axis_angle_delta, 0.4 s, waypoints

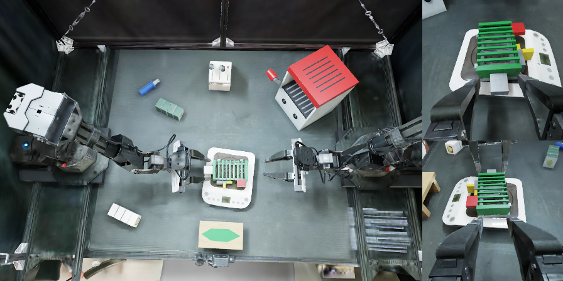R -52 -129 100, 0 93 -38, 100 -1 -1, 30. L -51 46 60, 2 -90 -43, -100 -1 -1, 49. Camera -250 27 990, 30 1 -95, 2 -100 0

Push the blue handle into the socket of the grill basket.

right position: 0.0 0.0 0.1; rotation: 0.87 0.24 0.43 0.2; gripper: 2.8
left position: 1.0 3.0 5.1; rotation: -0.82 -0.53 0.23 0.2; gripper: 5.0
